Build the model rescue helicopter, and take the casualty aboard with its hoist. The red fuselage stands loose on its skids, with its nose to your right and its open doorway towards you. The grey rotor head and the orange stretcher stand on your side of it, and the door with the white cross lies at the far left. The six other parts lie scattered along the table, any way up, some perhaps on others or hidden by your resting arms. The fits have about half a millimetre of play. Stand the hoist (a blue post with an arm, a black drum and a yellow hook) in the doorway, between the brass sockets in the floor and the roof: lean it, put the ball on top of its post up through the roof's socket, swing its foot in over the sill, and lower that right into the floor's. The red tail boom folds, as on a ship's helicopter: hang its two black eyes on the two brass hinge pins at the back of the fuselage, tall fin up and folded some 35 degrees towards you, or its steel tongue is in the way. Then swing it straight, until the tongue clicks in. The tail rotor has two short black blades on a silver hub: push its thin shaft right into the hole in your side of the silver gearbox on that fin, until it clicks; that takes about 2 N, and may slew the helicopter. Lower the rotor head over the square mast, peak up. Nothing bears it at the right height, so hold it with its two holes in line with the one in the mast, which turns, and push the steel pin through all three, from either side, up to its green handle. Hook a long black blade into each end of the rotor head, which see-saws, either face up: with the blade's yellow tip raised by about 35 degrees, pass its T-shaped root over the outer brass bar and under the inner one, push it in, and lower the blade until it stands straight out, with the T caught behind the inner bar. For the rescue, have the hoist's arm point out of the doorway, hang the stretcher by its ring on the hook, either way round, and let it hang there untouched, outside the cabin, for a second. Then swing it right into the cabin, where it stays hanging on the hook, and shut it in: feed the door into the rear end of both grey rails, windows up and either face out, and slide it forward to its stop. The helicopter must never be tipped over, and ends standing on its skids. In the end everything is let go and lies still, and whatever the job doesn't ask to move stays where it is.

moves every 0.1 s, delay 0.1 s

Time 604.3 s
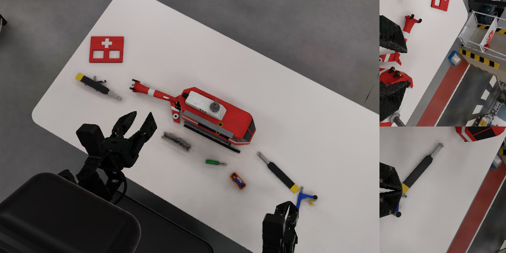C575 R571770266541561568591464478000e531684150 L469739324535544583590461483046e379697217

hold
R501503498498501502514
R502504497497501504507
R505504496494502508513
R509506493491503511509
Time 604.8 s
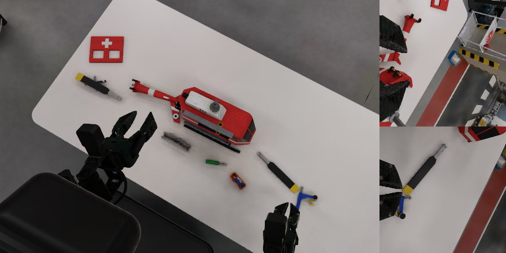C575 R571774263537568563593469478007e532684152 L469739324535544583590461483046e380697217

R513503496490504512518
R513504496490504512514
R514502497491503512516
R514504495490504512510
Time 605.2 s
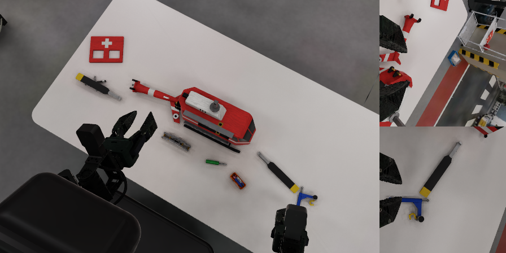C575 R574777259525583550596485477025e538685157 L469739324535544583590461483046e380697217

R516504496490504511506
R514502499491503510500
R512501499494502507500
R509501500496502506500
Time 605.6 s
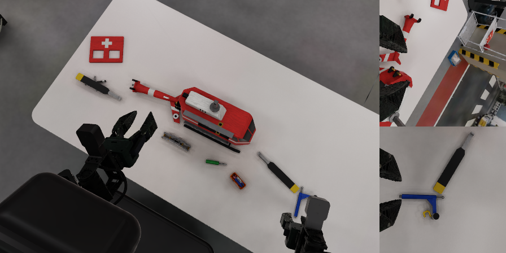C575 R578779257514592537596496473030e544686165 L469739324535544583590461483046e380697217

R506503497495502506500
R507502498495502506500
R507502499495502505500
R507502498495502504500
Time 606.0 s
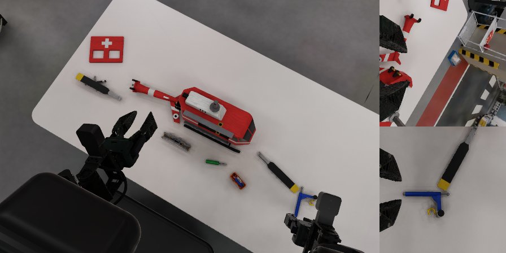C575 R580781254507595529595502470030e548687171 L469739324535544583590461483046e380697217

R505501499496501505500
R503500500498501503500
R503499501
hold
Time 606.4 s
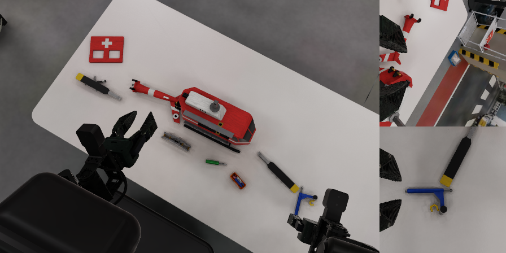C575 R581781254503596526595505469030e550687175 L469739324535544583590461483046e380697217

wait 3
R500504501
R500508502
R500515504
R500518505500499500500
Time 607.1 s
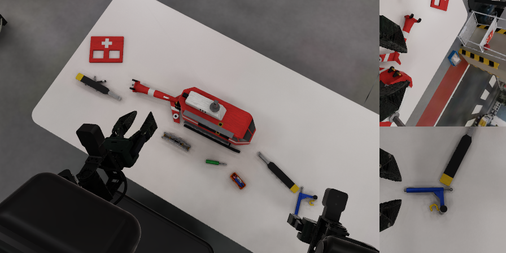C575 R582785255503597526595505469030e550687176 L469739324535544583590461483046e380697217

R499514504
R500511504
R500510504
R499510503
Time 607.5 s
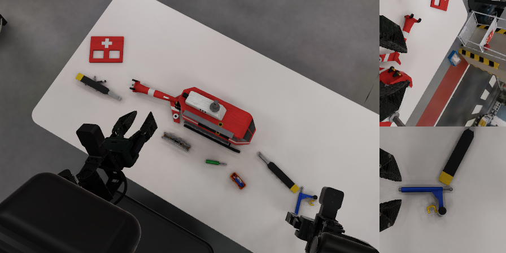C575 R582790256503597526595505469030e550689179 L469739324535544583590461483046e380697217

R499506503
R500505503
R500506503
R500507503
